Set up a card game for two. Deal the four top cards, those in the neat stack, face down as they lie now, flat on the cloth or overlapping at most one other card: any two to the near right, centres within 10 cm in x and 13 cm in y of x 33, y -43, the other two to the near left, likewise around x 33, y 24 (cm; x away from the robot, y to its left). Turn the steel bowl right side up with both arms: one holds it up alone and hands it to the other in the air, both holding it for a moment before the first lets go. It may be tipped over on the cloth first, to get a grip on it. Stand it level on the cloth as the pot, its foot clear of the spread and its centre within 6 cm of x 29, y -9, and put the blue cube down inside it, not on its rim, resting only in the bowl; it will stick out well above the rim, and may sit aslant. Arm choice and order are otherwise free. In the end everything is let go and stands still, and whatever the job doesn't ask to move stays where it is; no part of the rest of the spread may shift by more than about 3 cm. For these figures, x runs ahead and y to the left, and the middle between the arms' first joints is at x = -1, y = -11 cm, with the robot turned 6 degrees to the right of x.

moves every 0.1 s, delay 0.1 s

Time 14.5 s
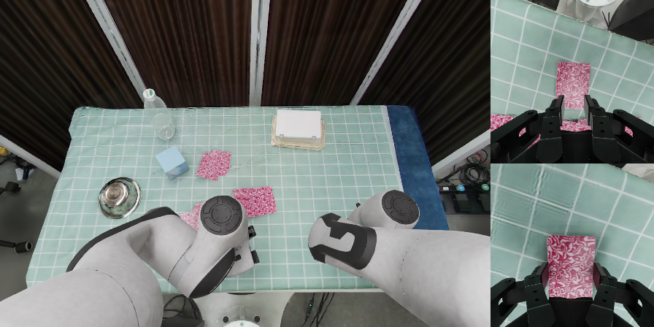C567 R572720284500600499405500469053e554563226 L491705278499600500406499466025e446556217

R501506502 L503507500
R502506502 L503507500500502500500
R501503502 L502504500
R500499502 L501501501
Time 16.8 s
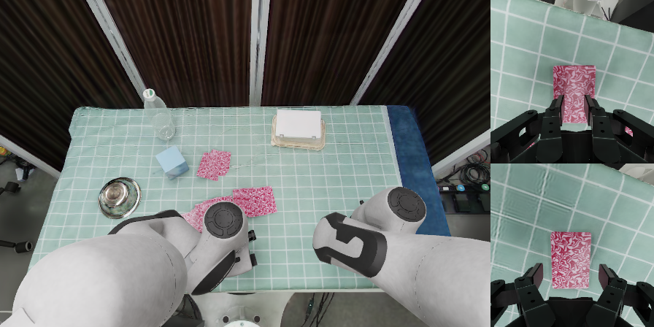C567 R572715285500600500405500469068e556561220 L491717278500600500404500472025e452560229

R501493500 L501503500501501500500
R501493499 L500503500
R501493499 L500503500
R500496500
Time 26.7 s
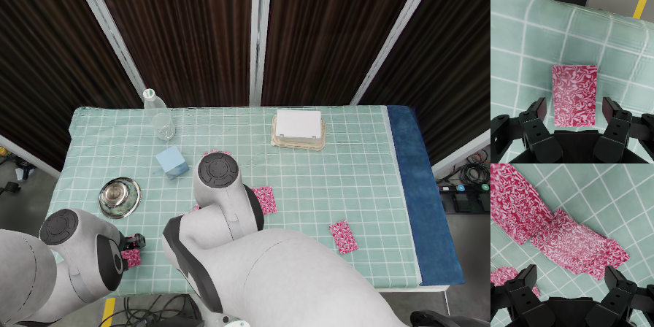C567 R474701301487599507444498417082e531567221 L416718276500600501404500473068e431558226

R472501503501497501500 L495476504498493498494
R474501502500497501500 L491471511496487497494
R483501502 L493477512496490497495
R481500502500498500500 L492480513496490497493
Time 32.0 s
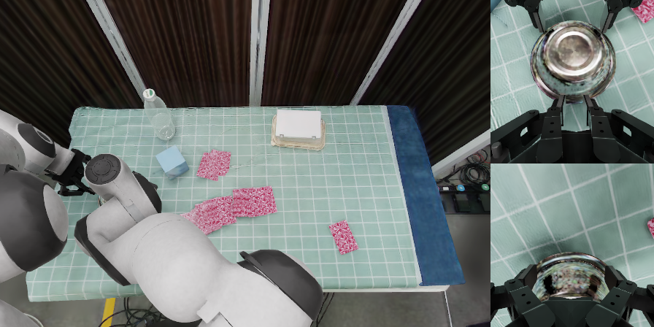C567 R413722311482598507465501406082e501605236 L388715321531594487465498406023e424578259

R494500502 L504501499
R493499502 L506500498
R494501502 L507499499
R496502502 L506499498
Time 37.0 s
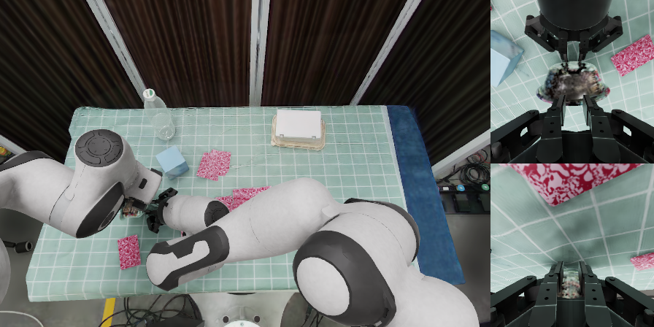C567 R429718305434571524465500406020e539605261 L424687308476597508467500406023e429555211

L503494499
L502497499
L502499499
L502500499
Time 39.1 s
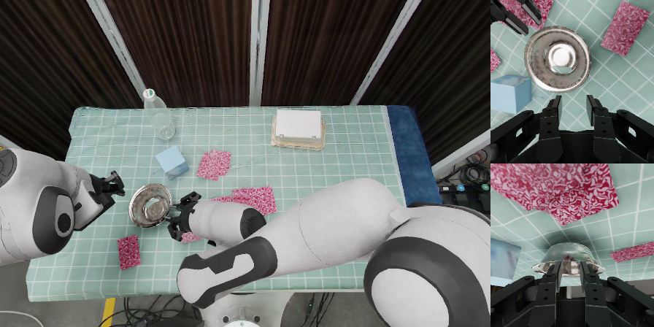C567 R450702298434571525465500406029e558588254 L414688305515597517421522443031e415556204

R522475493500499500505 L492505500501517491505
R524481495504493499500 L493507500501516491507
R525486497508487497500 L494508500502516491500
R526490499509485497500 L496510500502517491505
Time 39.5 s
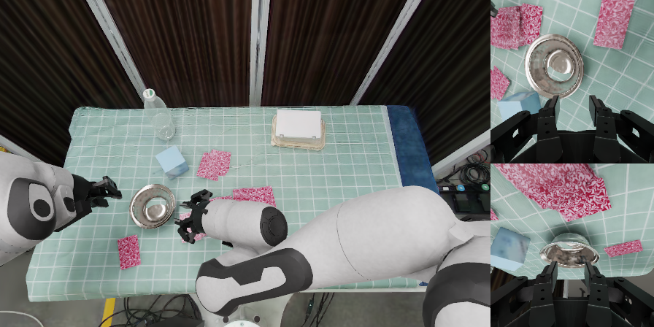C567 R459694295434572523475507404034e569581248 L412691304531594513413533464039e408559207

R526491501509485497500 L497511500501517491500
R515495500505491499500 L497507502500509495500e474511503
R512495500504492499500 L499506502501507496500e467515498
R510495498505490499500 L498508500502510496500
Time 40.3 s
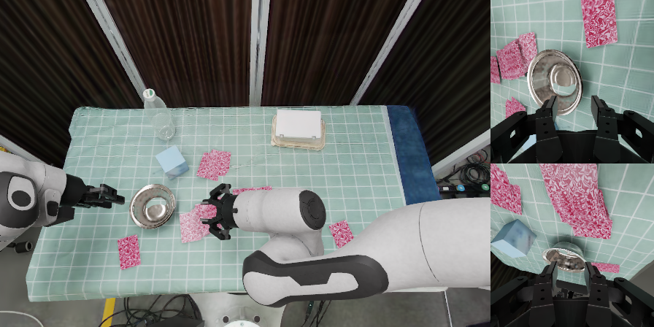C567 R473691295433573516502524403034e588581241 L412697304546588504412547491043e389569210

R508497502503495500500 L496506499501504497500
R509498502502496500500 L498504501500504499500e483514497
R506497500502496500500 L499503502500504499500e481516496
R505496500502496499500 L497504501500504498500
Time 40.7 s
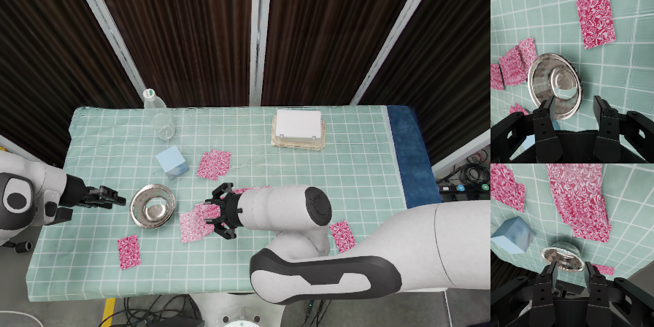C567 R476690296433573515508527404034e591582240 L412698304550587502413550498047e382574208

R506497500502496499500 L496505499500504498500
R504498501 L498502500500503500500e489511497
L499500502e490510497
R498499500 L497500501
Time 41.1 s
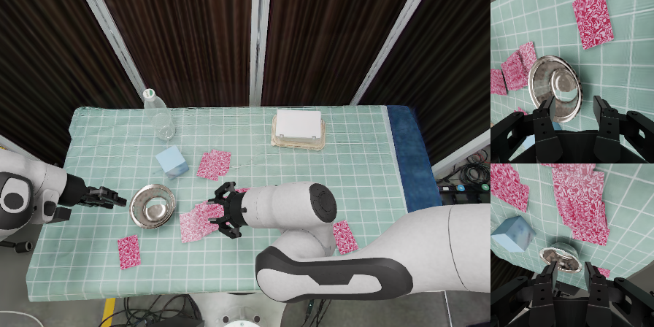C567 R478689296434574514512529405034e594582239 L412700304552585500415552501047e377578207

L496501499
hold
hold
hold
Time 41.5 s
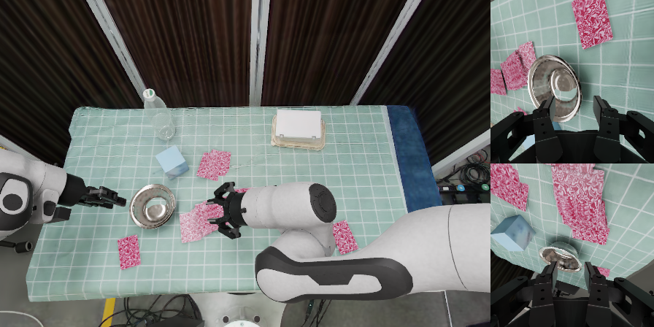C567 R477689296433573514512529405034e594582239 L412700304551586500414551501047e376579206

hold
hold
hold
R508499500504493499505 L502510503
R516498500508487497505 L504520507500499499500
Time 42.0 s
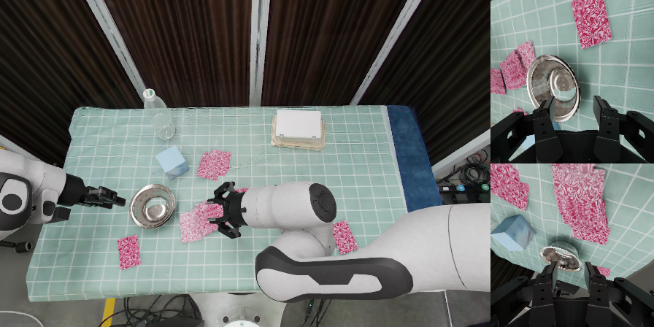C567 R478689295433573513516532407036e596583238 L411701304551586500414551501047e375581208

R524497500509485496500 L508525508e483520514
R523497500509484496500 L509521505e485520510
R509497497505491498500 L504510502
R508498499504492499500 L502509500
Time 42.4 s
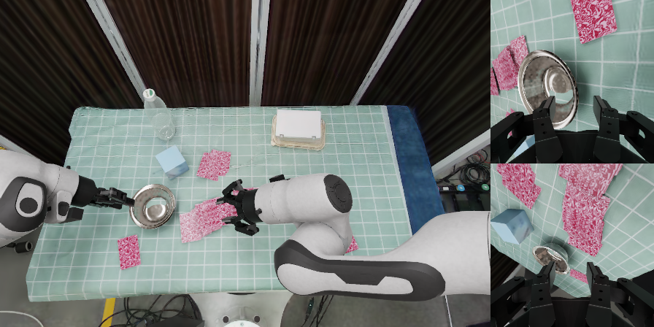C567 R486688296435575509535541415039e605587234 L414709306553585500415553500047e370586212

R509498499506490498500 L505510501
R513498500505491497500 L507512501
R510498500503495499500 L504507501
R505499498502495499500 L502505501e495507500
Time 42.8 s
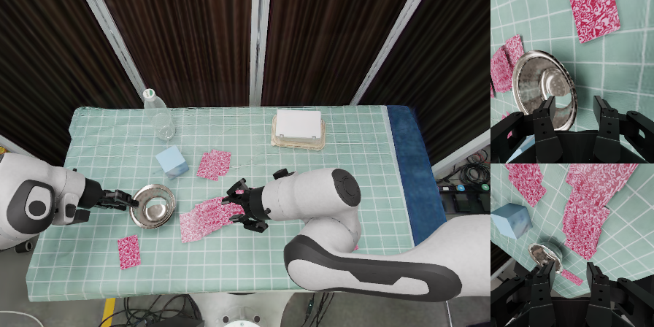C567 R490688296436576508545545423039e610590232 L417712306552585500415552500047e369588213

R503498498503494499500 L502506500e494508500
R508499500503494498500 L504507501
R509498499503495498500 L504507501
R507499498503494499500 L504506501
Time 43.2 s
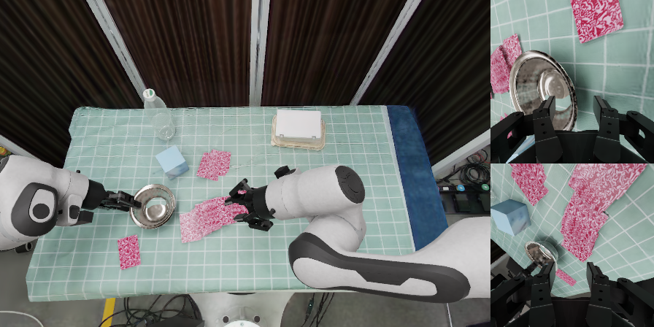C567 R492687296437577506552548429039e613591230 L418715306553585500415553500047e368590214

R505498499503495499500 L503505501
R503499499 L501503501
hold
hold
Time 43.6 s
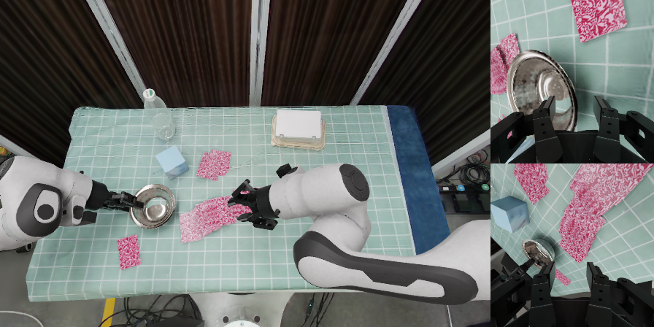C567 R494687296437577505555549433039e615592229 L419716306552585500415552500047e368590215

hold
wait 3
R503500500502496499500 L500501500500500500460
R506500500505492498500 L500500500500500500460
R507499500506491498500 L500500500500500500460
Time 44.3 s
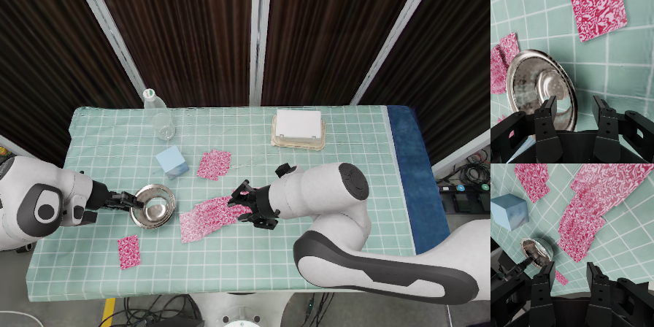C567 R495687296438579504560550438039e615592228 L419716306552585500415552500034e368591215

R507499500506491498500 L500500500500500500466
R506499499505491498505 L500500500500500500476
R506499500505491498505 L500500500500500500485
R506499500505491498500 L499500500500500500490
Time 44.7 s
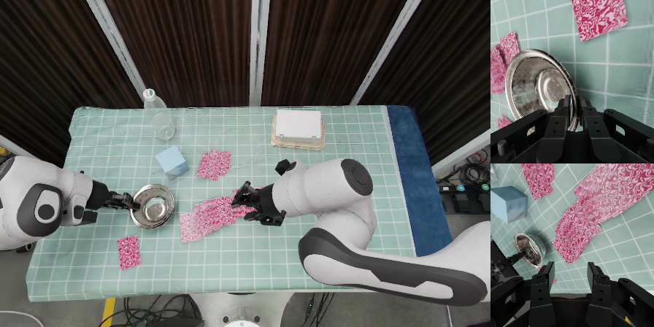C567 R498686296441580503569553451044e617593227 L419716306552585500415552500009e368591215

R506499500506491498500 L499500500500500500491
R506498500506490498500 L501491499500500500491
R506499499505490499500 L505481498
R507499500505491499500 L515475495
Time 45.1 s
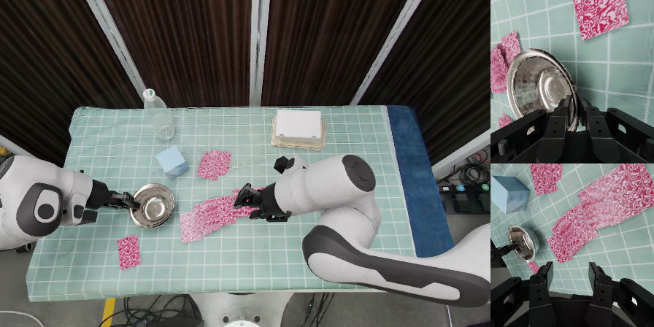C567 R500686296443582501577554466044e619595225 L420713307553585501415553500008e369589214

R507499500506491498500 L522477493
R506499500506491497500 L530481493
R505499499505491498500 L529482494
R506500500506491498500 L529485493
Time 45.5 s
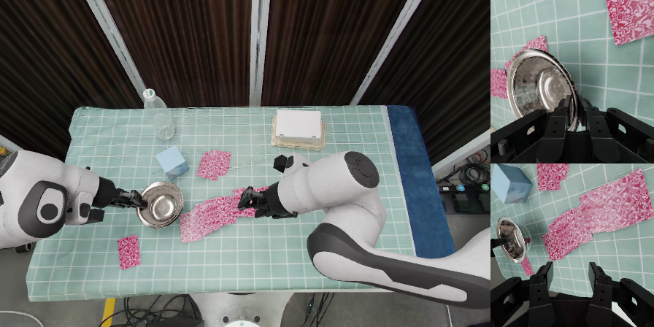C567 R503686296446584501582553481044e621596224 L431705304552585500415552501008e372584212

R507499500506490498500 L530488493
R507499500506490498500 L532493493
R506499500505491499500 L532496493
R504500500503495499500 L532497493
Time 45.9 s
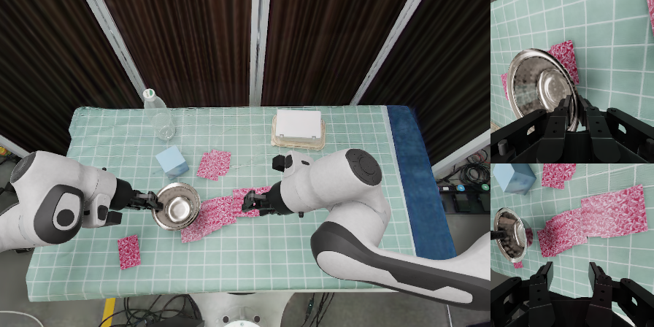C567 R506686296448586501586552498044e622597223 L444701302553585500415553501008e375581213

L532496494500500501492
L532496494
L532497494e508495512
L530498494e507497512
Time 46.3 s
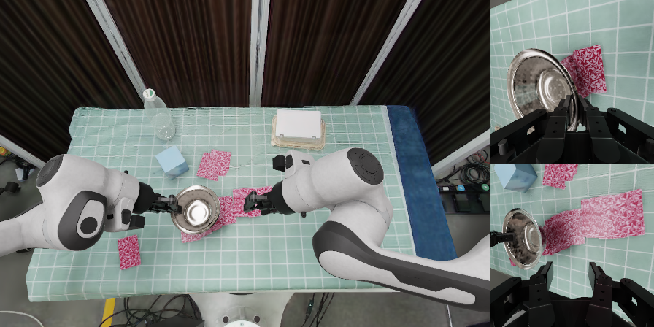C567 R506685296449586501586551499044e623597222 L457700299552585500415552501008e378579218

L524498495
L518498496
L509499498
L508499498
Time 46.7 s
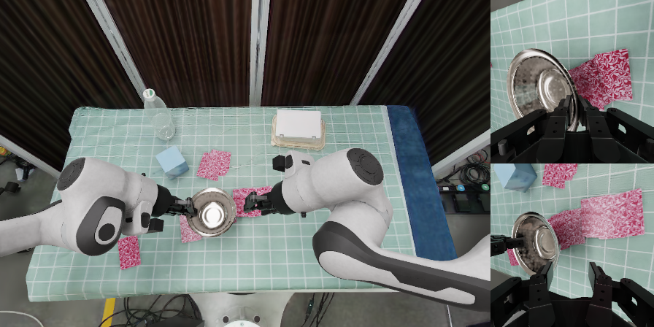C567 R506686296449586500586551499044e623597222 L465699298552585500415552501008e380578222

L509499498
L511499497
L509500498
L506500498
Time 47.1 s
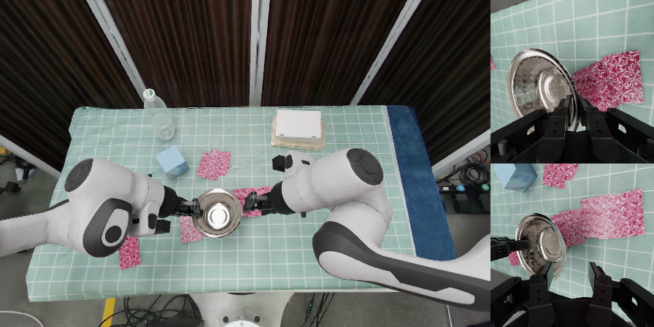C567 R506686296449586501586551499044e622597222 L469699297552585500415552501008e381577223

L506499498
L507499498
L507499498
L504500498
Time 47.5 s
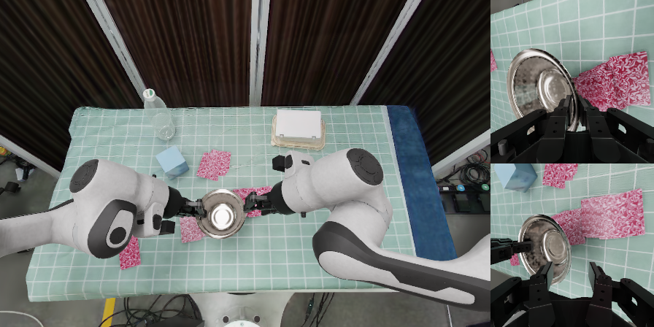C567 R506686296449586501586551499044e623598222 L472698297552585500415552501008e382577224

hold
hold
hold
hold
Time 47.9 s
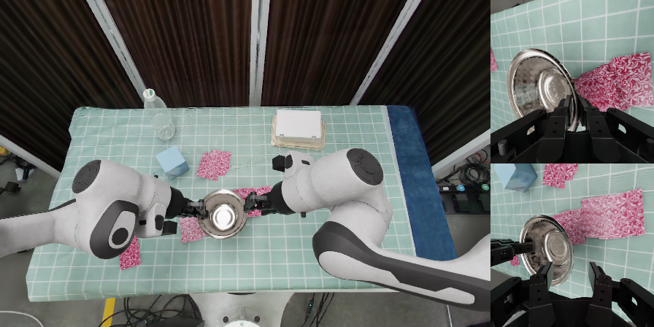C567 R506686296449586501586551499044e623598222 L472698296552586500414552500008e383576225

hold
hold
hold
R494510499499500499500
R488518498
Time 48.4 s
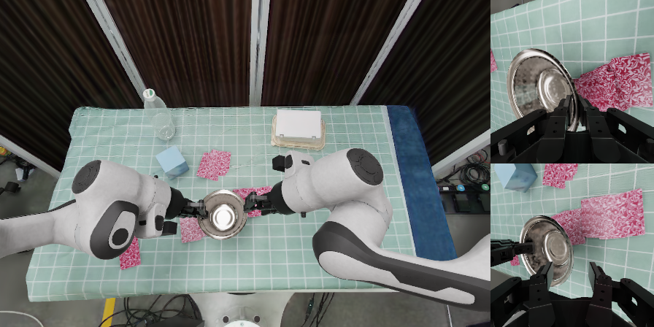C567 R506686296449586500586551499044e622598224 L472698296552586500414552501008e383576225

R488516500499500499500
R492512502
R497510502
R495513500
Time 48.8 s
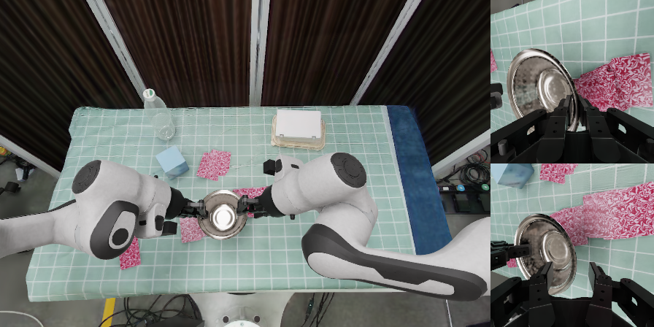C567 R502693295449586499586551498044e619598229 L472698296552586500414552501008e383576225

R495508500
R497505502
R499505502
R497507501
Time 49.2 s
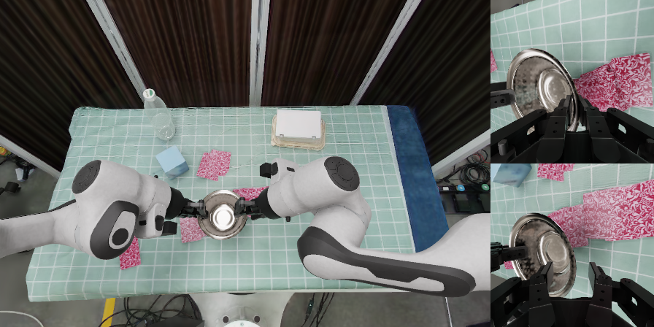C567 R500696295449586499586551498044e617598231 L472698296552586500414552501008e383576225

R497507501
R497506502
R498506501
R499503501
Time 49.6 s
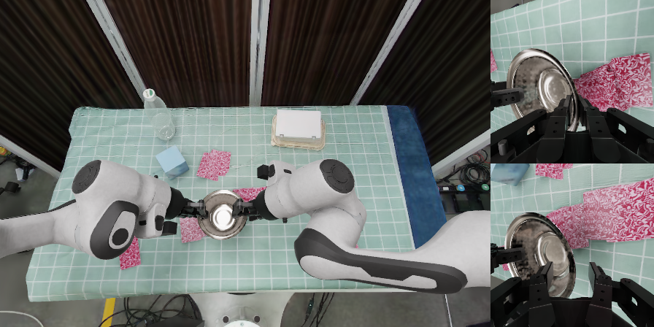C567 R498698295449586499586551498044e616599233 L472698296552586500414552501008e383576225

hold
R502500502
hold
hold
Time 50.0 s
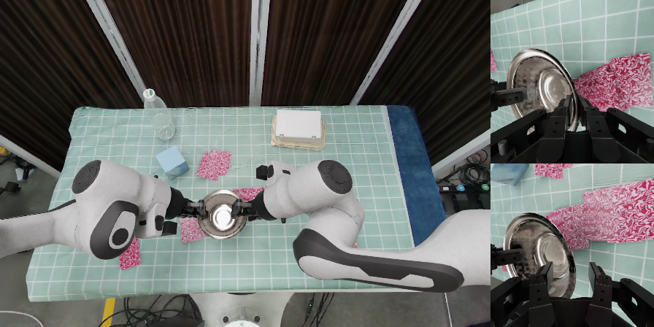C567 R498699295449586499586551498044e615599234 L472698296552586500414552501008e383576225

R501499501500500498460
R501499502500500498460
R500499501500500498460
R500500501499500500469
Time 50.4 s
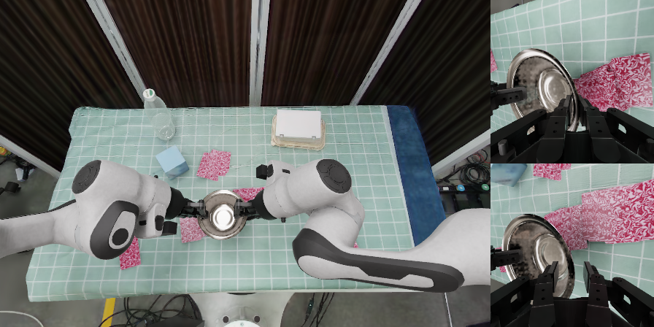C567 R498698296451587500587549499023e615598234 L472698296552586500414552501008e383576225

R501501500499500500477
R501500500500500500486
R501500500500500500490
R501500500500500500490
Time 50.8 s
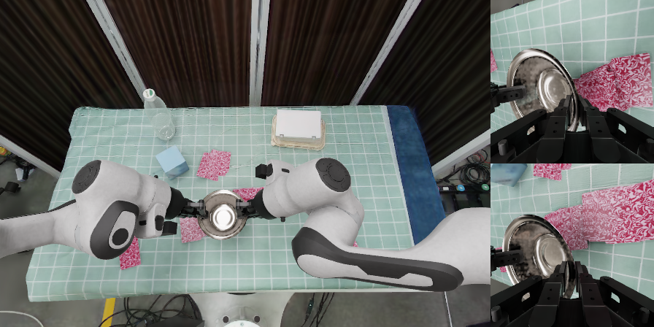C567 R498698296451587499587549498011e615598234 L472698296552586500414552501008e383576225

R501500500500500500490
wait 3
L500500500500500501539
L500500500500500501539
L500500500500499501537
R497499500500500500491 L501500500500499500528
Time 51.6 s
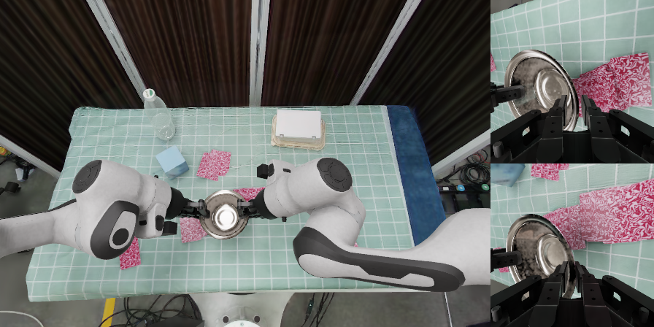C567 R499699296451587499587549498010e615598234 L472698296551586501414551500028e384576224

R496499499500500500491 L497495500500500500519
R498500500500500500491 L493490501500500500510
R502502494 L486478501500500500505
R505504486 L483471499
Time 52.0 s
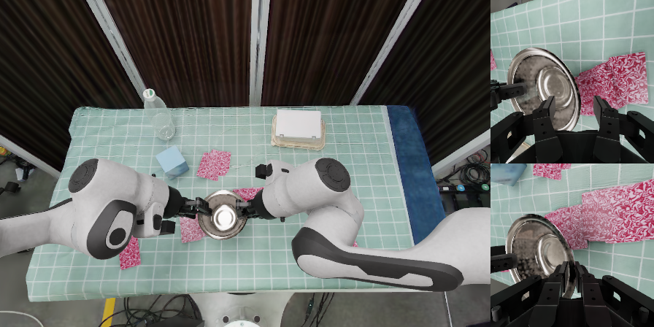C567 R498699295451587499587549498010e615597233 L469694297551586501414551500048e383575220

R504503486 L487477498
R505502485501501501491 L490485509498496503505
R505503485 L493489521497492507505
R506505478 L489488530497490511508
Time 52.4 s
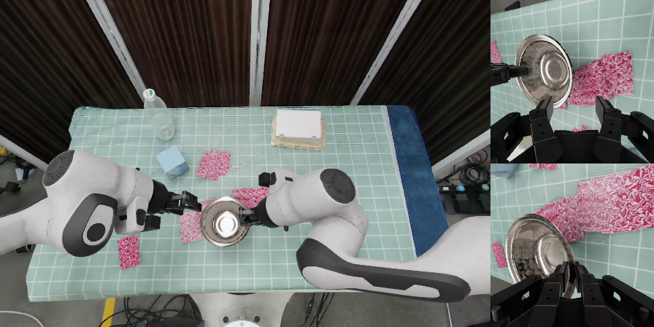C567 R500700289450587500587549498009e616596230 L464687300548588503412548494056e383573213

R506504479 L487491529497490512505
R506504481 L487499527497490510508
R506506481501500501491 L487503528497490510505
R505509481 L488506529496490510508
